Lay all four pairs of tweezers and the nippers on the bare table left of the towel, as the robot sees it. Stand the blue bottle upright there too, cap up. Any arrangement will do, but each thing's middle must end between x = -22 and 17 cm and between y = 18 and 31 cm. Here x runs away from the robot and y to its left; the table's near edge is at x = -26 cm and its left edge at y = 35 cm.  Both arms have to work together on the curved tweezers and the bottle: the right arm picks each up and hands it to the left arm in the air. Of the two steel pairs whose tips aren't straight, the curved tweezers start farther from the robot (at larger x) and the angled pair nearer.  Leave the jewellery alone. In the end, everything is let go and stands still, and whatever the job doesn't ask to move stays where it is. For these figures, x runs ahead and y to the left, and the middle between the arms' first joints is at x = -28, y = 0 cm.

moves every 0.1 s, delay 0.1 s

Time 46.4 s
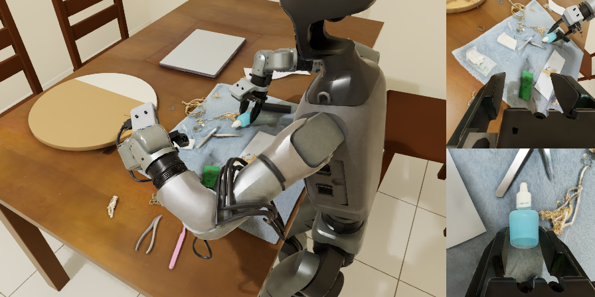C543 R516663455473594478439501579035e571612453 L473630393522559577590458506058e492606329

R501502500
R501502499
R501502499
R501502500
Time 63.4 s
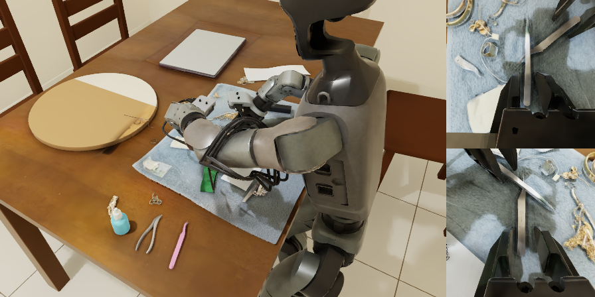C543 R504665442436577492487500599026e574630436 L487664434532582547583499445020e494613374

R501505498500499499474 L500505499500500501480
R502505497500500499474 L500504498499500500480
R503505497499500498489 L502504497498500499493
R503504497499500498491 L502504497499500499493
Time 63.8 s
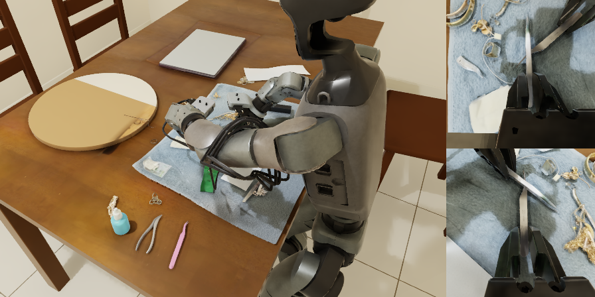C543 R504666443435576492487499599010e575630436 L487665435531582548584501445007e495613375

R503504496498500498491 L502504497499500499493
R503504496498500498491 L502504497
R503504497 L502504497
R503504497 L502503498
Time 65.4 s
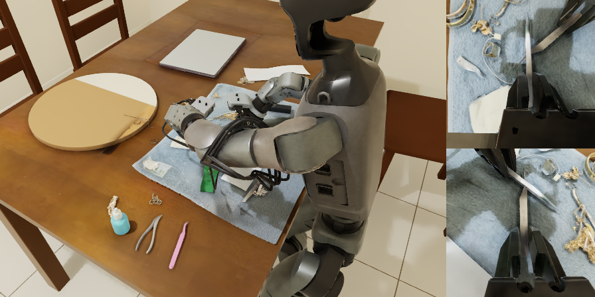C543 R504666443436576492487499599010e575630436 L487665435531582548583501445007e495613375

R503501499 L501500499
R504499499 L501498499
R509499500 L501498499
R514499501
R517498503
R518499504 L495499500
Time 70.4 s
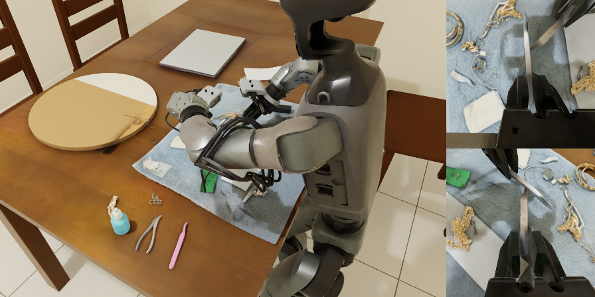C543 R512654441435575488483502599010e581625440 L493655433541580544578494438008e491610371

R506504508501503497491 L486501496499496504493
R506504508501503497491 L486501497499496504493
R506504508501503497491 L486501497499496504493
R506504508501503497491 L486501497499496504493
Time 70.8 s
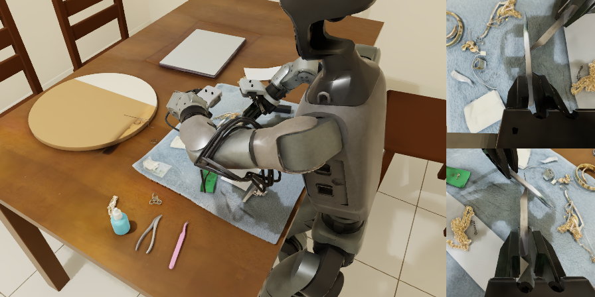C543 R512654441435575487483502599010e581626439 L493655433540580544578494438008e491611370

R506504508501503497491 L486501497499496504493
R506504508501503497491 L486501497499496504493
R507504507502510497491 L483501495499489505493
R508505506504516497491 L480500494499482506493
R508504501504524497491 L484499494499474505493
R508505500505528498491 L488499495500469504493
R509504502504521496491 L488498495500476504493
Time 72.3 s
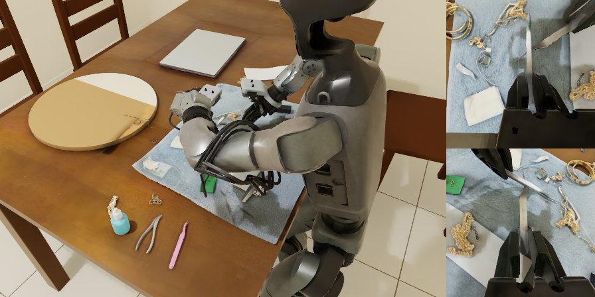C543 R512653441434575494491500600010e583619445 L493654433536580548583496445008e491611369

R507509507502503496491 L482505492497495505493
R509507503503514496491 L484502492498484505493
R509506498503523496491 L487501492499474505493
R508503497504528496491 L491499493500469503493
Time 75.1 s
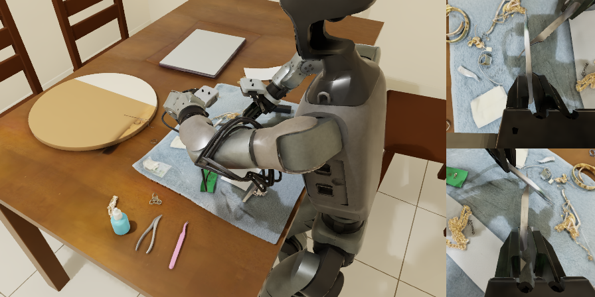C543 R512654442435575488484501599009e585612449 L491655432538581544579496439008e491611371

R508506511503502496491 L485501496499496504493
R507506511503502496491 L485500496499496504493
R507505510503502496491 L486501496499496504493
R507506510503503496491 L486500496499496504493
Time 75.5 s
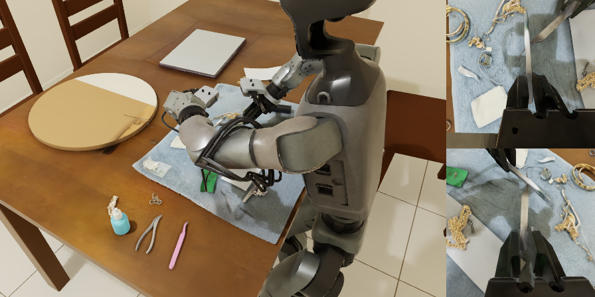C543 R512654442435575488483501599009e585612449 L491655432538581544579496439008e491611371

R508506510503503495491 L486500496499496504493
R507506510503503495491 L486501496499496504493
R508506510502503495491 L486501496499496503493
R508506510502502496491 L486501496499496503493
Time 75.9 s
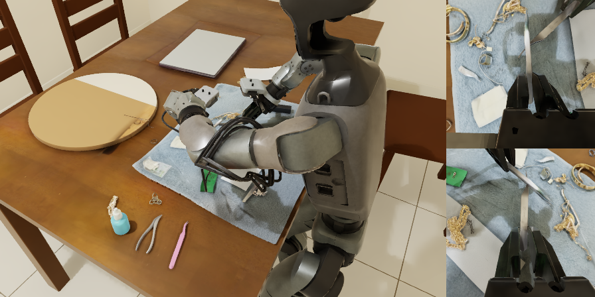C543 R512654442435575489483500599009e585612449 L490655432538581544579496439008e491610371

R508506509502502496491 L486501496499496503493
R507505509502502496491 L486501496498496504493
R507505509502502496491 L486501496499496504493
R507506509502502496491 L486501496499496504493
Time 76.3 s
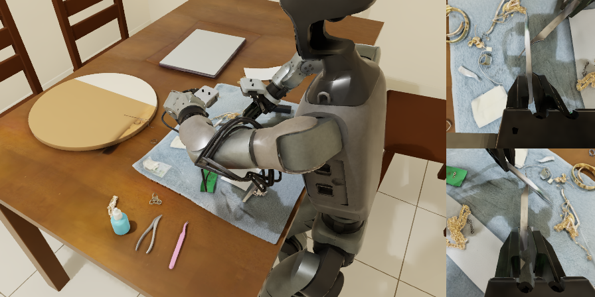C543 R512654442435575489483500599009e585612449 L490655432538581544579496439007e491610371

R503502506502501498491 L490498499500497503493
R499498503501500501491 L495496502501499502493
R500499503501500501514 L495496502
R500499504501501500511 L494496502
R500499504501501500508 L495496502
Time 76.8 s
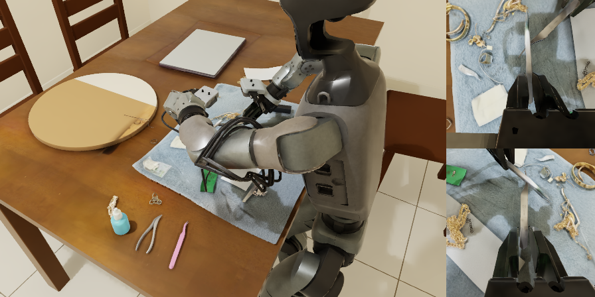C543 R513655442436576489484500599016e585612449 L489656432536582544580497440007e491610371

R496496502 L504494505503502500493
R495494501 L505494505503503499493
R495494500 L505494505503503499493
R492498500 L504496504
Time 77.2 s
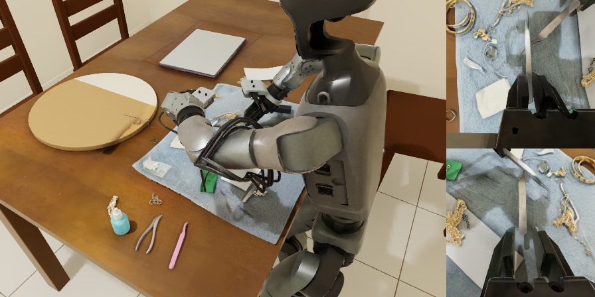C543 R514656443436576491484499599020e585612449 L488656432534583544581498441007e491610370

R490502499 L503497503
R491505498 L502498502
R494506499
R497504499
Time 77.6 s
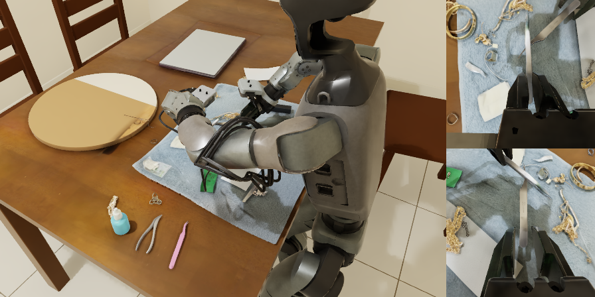C543 R511656443435575490484500599020e583613449 L488655433535582545580499440007e491610371

R499502500
R499501500501500500480
R499501500500499500480
R500501500500500500491
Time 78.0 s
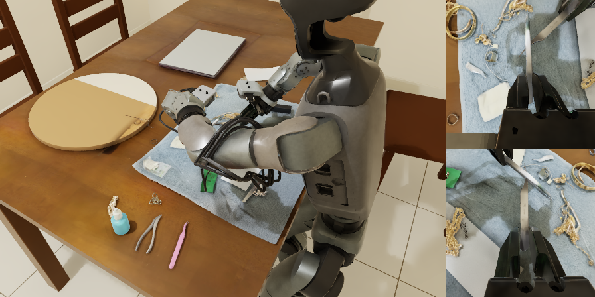C543 R510656443435575490484500599010e582614449 L488655433535582545580499440007e491610371

R500501500501500500491
R500500501501500500491
hold
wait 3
R504503503502507498491 L491500496499491503493
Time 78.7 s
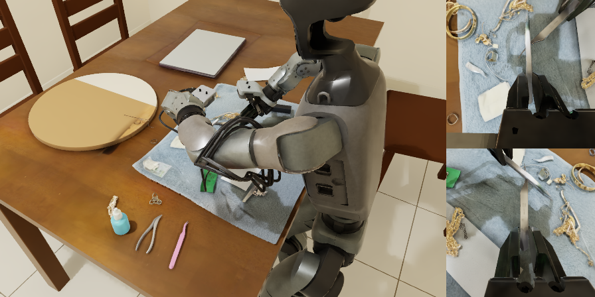C543 R510656443435575490484499599010e582615449 L488655433535582545580499440007e491610370

R508505507505515497491 L481501492499482506494
R508505501504525497491 L487501491499473505494
R508505496504530496491 L493502490499467503493
R508505494502525496490 L493502491498470503493
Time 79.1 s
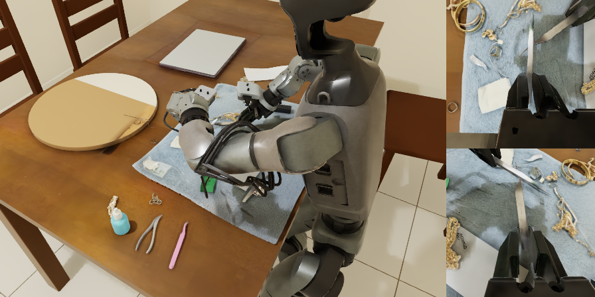C543 R510657442434575505503496600012e581620445 L488655432525583551589502454008e491612367

R507502497503517497489 L494499493499478502492
R506501506503502497489 L490499497499494502492
R506502511502490497490e512476525 L488500497499507501492
R506503516501478497490e519458538 L484502500498520502492
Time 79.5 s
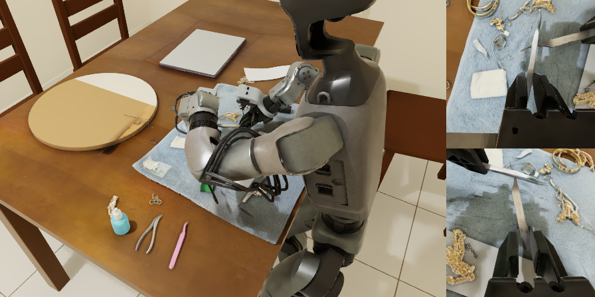C543 R510656440435575515517495598012e578627438 L489654431517583554595500469009e492615366

R506507516499472496490 L478506498497525503493
R506508514499478496490 L478508496496519504493
R506508513500487496490 L480509492496511503493
R507508504500502496491 L484509489496495504493
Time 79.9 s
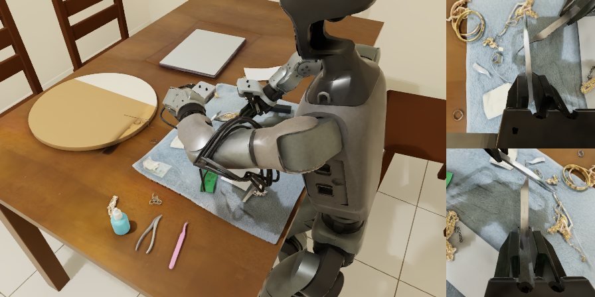C543 R510655444434575495487496599010e582614449 L488653434533581548582500443008e491610370

R508507500501513497491 L487507488497484504493
R509506494502524496491 L491506487497472504493
R507504493503530497491 L495503489499466503493
R507503494503524497490 L495502490499471502493
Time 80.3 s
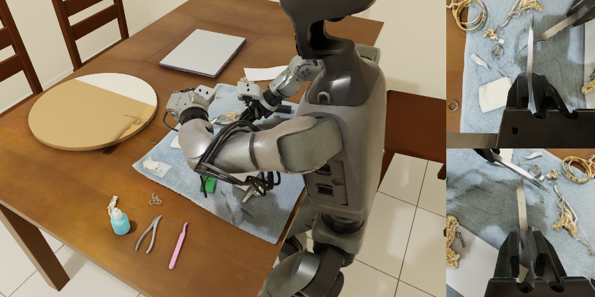C543 R510657442435575506504496600011e581619445 L487655432524583551589501455008e491612368

R505501495502516498490 L493500493499478503493
R506500504502501498490 L490500497498494502493
R506502509501490497490 L486502497498506502493
R505502514500478497490 L481503499498519502493
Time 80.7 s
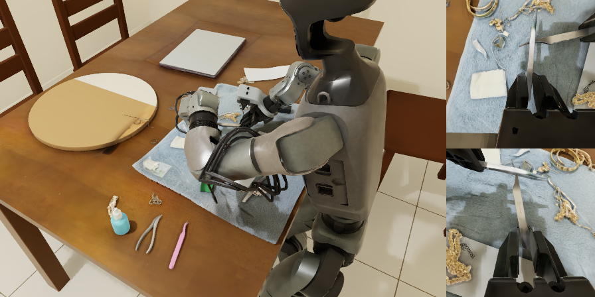C543 R510657441436575516517494598011e579626440 L489654431517583554595500470008e492615366

R505506515499472496490 L477506498497525503493
R505506515500478497490 L478507496497520504493
R506507512500486497491 L480509492496511504493
R507508503500502496491 L484509489497496504493
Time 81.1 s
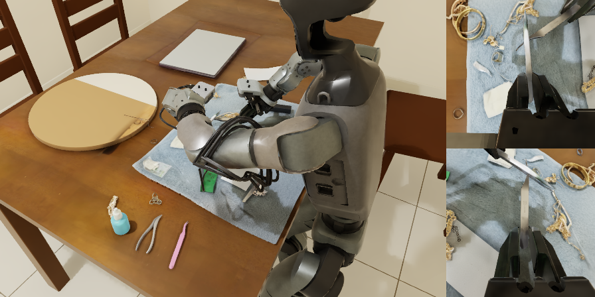C543 R510656445434575496488495599010e582615449 L487653434533582548582500443008e490610370

R508507499501513496491 L488507488497484504493
R508506493501524496491 L492506488497473504493
R507503492502529498491 L495503489498467503493e506522486
R506502492502524498490 L495502491499471502493e508521492
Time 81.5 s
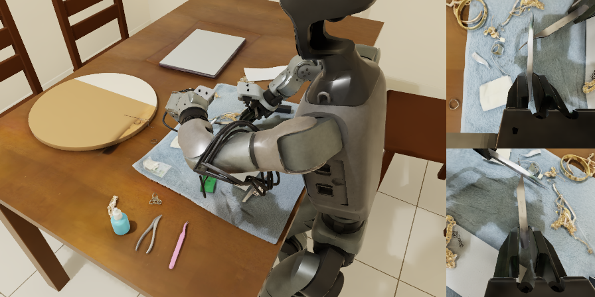C543 R510658443435576507504495600011e581620445 L487655431524583550590501455008e491612367

R504500493502516499490 L493499494500478503493
R503499502501501499490 L489498498499494503492
R504501507500490498490e511477523 L487500498498506502492
R504502513499477498490e517460536 L483502500498519502492
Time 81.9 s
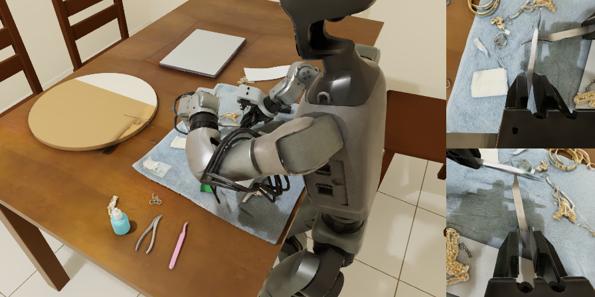C543 R511657442437576517518493598011e579626439 L488654431516583553595500470009e492616366

R505506514498471497490 L479506498497525503492
R505506512498477497490 L478507496497520504493
R506507511500487496491 L481509493497512504493
R507508506500495496491 L482509491497503504493
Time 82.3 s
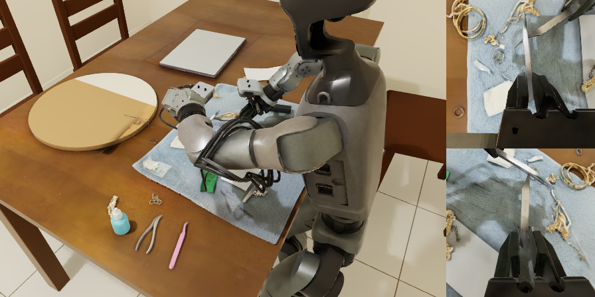C543 R510656445434575496488495599010e583613449 L487653433532582548583500444008e491610370

R507507506501499496491 L484507492497498504493
R507506506501501496491 L485506492497496504493
R507506506501501496491 L486506493497495504493
R507506506501501496491 L486505493497495503493
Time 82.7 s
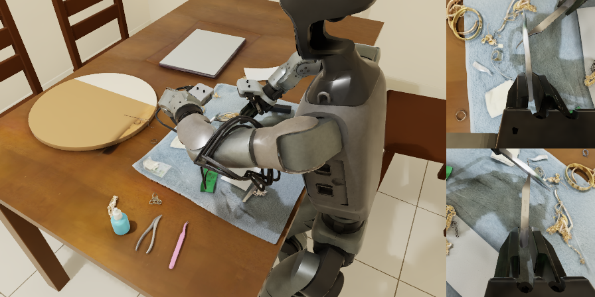C543 R510656445435575493484496599010e583612450 L486654433534582546580501440008e491609371

R506505505501502497491 L486505494497495503493
R506504505501502497491 L487504494498495503493
R504502502 L492502497499497502493
R496496496499499502491 L508498504501503498493
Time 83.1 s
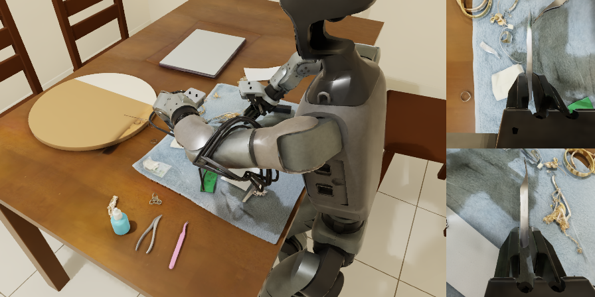C543 R514659448439579496486494599010e583612450 L479655430526585545584502446007e490609370

R494495496499499503491 L511499505501504498494
R495496496499499503491 L506499502
R495496497 L504499501
R497497498 L502500500
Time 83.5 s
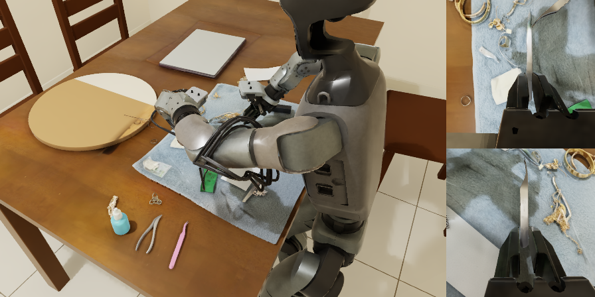C543 R513659447438579495486495599010e583612450 L481655431527585545583503444007e491609370

R498499499
R498499500
hold
hold
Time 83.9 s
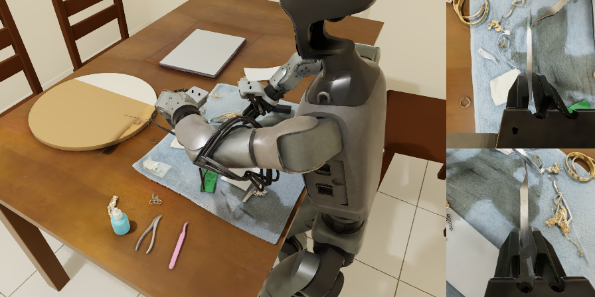C543 R512658447438578495485495599010e583612450 L482655431528585545582503443007e491609370

hold
R507500502
R514500503
R512495502 L497500487500498499494
R505490501 L495499474500496499494
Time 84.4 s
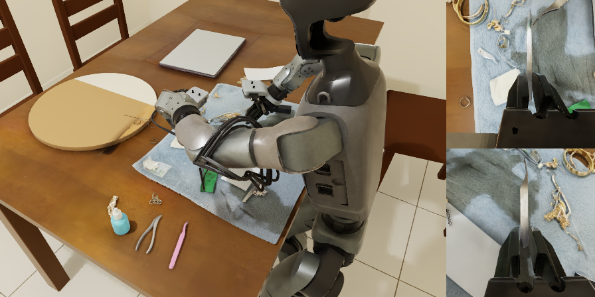C543 R515658448437578495486495599010e586610450 L481655430528585545583502444007e490609369

R501487498 L494498456501495499494
R504487496499498498491 L494495448502495499494
R501487490498493498491 L493493441502494500494
R496486485498488498491 L492491439503494500494
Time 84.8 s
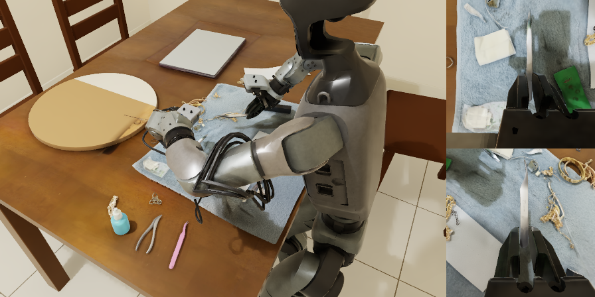C543 R515653448436577495484494599010e586608451 L477657412526586544587499451007e488611352

R489490474497481498491 L491491438503494500494
R487495467497476497491 L491490440504495500494
R486500462497472496491 L490490440504494500494e522489451
R485502465499472496491 L488490439504494500494e524487457
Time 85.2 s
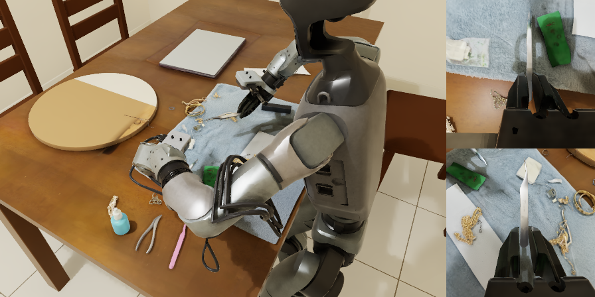C543 R508647438438575477460496592010e579606454 L474657386522586546591498460007e492608331

R484503463498471496491 L485490440504494502494
R484505463498470495491 L481490439504494503494
R484505465499472495491 L484499446504495502494
R484505466499473496491 L485506453503495502494
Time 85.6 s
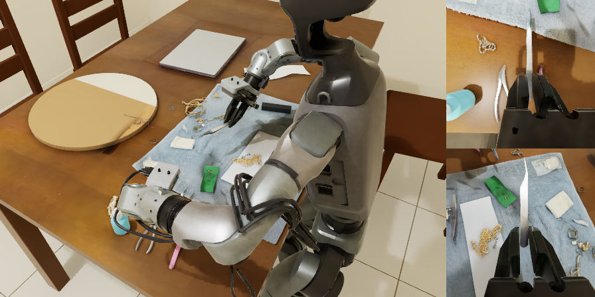C543 R500644424451574453429498571010e565606456 L471657363520585549594497467007e500604318

R485505468500479496491 L488515465502497502494
R484505470500483497491 L491520473
R486505475501490497491 L495520482
R487505480501495498491 L498518485
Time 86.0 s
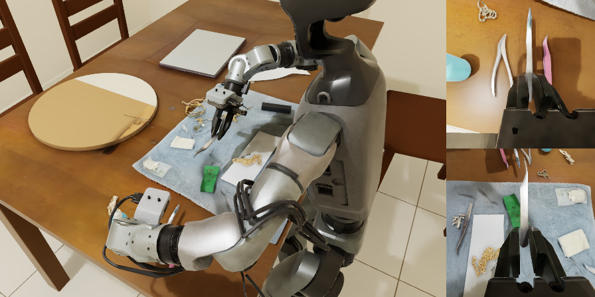C543 R493644410466573441413500550010e551607453 L467662353517583554595499470007e501606317

R492504487 L500512489
R494503493 L500508491
R496502499502502499491 L500504493498500500515
R498502501e497504496 L501503494498500500515
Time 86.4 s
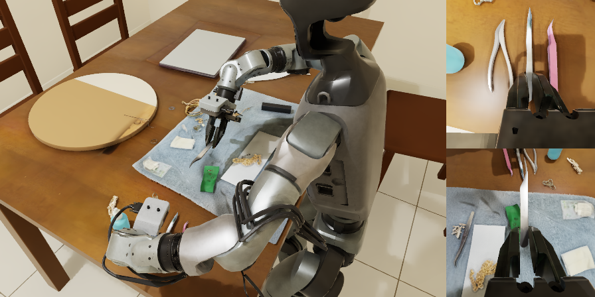C543 R491644405469573439411502546010e546608450 L466666351517583553595500470009e501609319

R499502502 L501502494498499500511
R498500502 L501502494
R499499501 L501502494
L501502494
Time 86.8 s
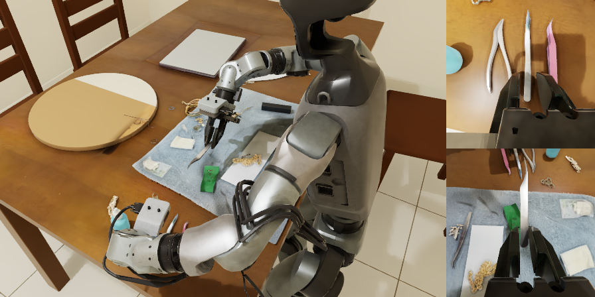C543 R490645405469574440412501547010e545609450 L467666351517583553595499470021e501609319

L500501495
L500500497
L499499498
hold
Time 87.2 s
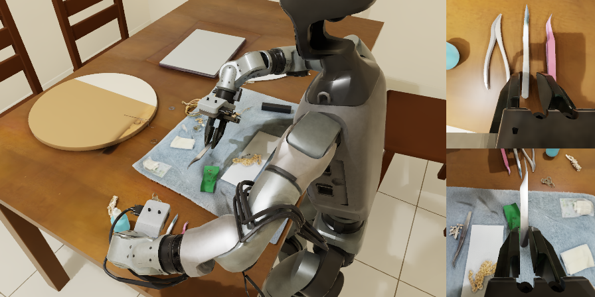C543 R490645405469574441412501548010e545609449 L467666350517584552596499470021e501609318

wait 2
L501491502501501500500
L503483505
L508471517505503498500
L513463530509504496500
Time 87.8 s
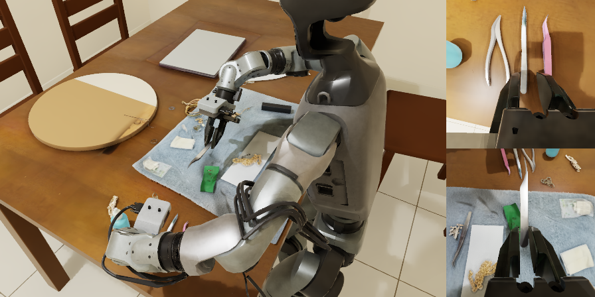C543 R490645405469574441412501548010e545609449 L468663350517585550595499469021e502606317

L518459545513505495500
L522459555514506494500
L525462564515507493505
L525463567515507493505
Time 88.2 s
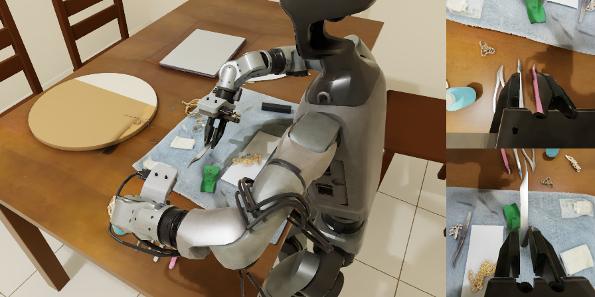C543 R490645405469574441412501548010e545609449 L473649365525576559593499463022e501601316

L525468563513506493505
L525472557511505492500
L520481541508504494500
L515487528505503495500e492513513
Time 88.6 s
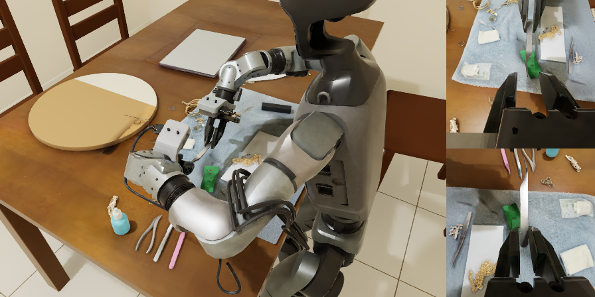C543 R490645405469574441412501548010e545609449 L480637387534564569590501456027e497604321

L509494514502502497500e496510508
L503495508
L500497502
L501497503
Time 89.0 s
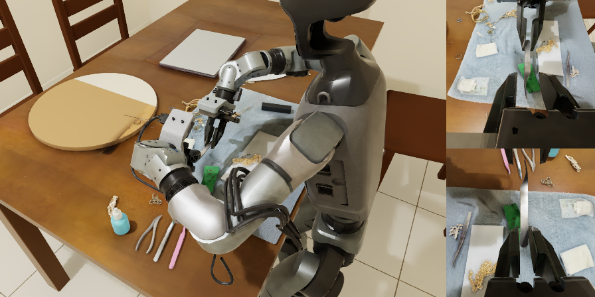C543 R490645405469574441412501548010e545609449 L483636391537561570589498455027e496606324

L501497503
L501498503
L501498502
hold
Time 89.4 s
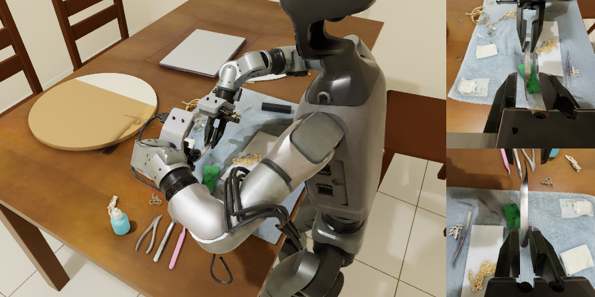C543 R490645405469574441412501548010e545609449 L483635392537561570589498454027e495607324

hold
hold
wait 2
L503505504
L506511508
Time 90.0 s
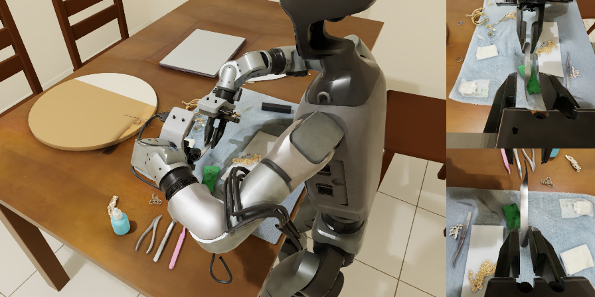C543 R490645405469574441412501548010e545609449 L483635392537561570589499454027e495607324

L508518512
L510523514
L509522513
L508519511
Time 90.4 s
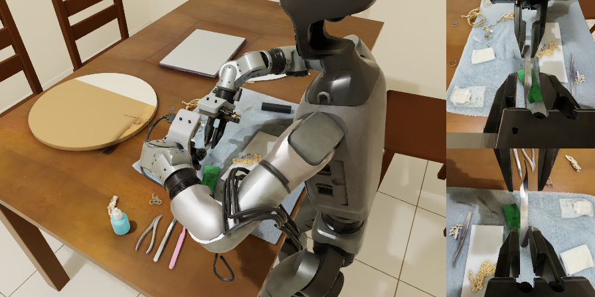C543 R490645405469574441412501548010e545609449 L486640397538560571588499453027e495610327

L505514507
L504509504
L502505501499500500473
L501503500500500500473
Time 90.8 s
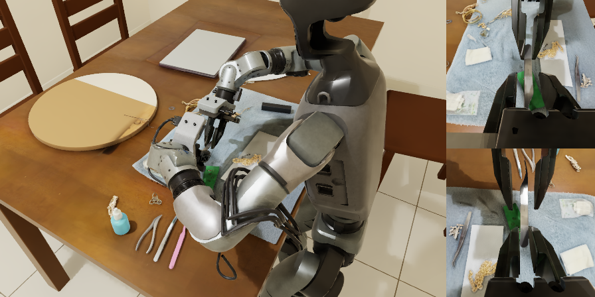C543 R490645405469574441412501548010e545609449 L488644400538560570589499454021e495613328

L501503500500500500486
L501503500500500500491
L501503500500500500491
L501503500499500500491
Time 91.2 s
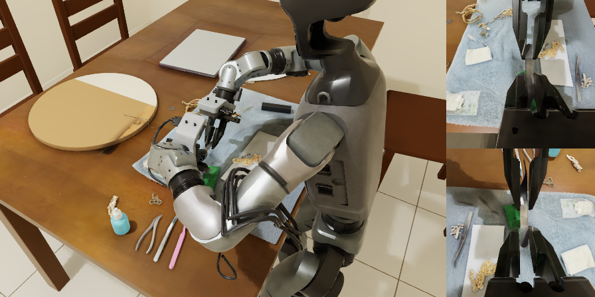C543 R490645405470574441412502547010e545609449 L488644400538560570589499454009e495613328

L501502500
L501502500
hold
hold
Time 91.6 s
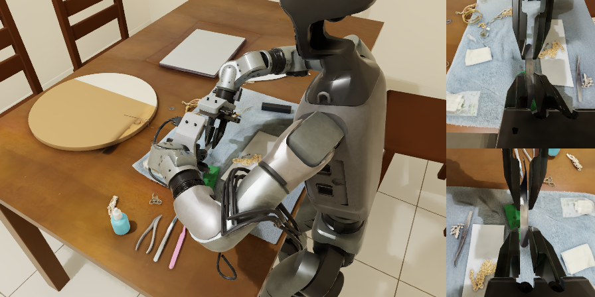C543 R490645405470575441412502548010e545609449 L488644400537560570589499453009e495613328

hold
hold
R499499500500499500518
R499499500500499500518
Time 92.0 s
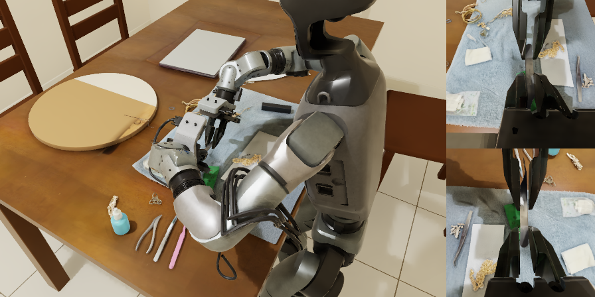C543 R490645405469575441412502548012e545609449 L488644400537561570589499454009e495613329

R500500500500500500513
R503504502 L499496501
R503503501 L498496501
R502502501 L498497501
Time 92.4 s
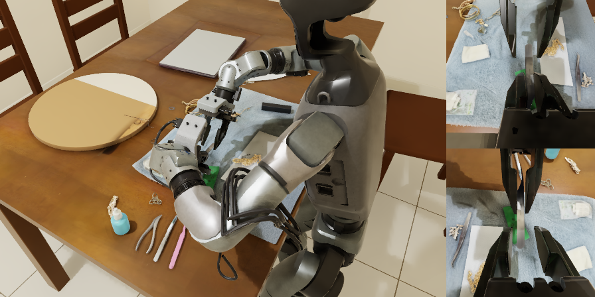C543 R490644405469574440412501547027e545609449 L489645400538561569589498454009e495613329

R501501501 L498498500
R503495505 L498498500
R506489510
R511482519499502500500 L500502487501498500492
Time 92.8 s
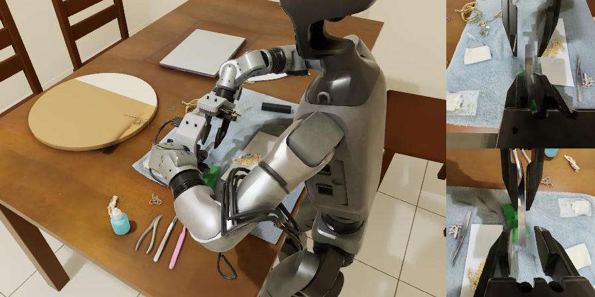C543 R490644407468575442412500548027e546608450 L488645400537561570589499454009e496613328

R514479524498504500500 L501505474501497499492
R519482534496509502514 L504506457503496499491
R521486541494513503514 L505504450505495500492
R520490541493515505521 L504504443506494501492
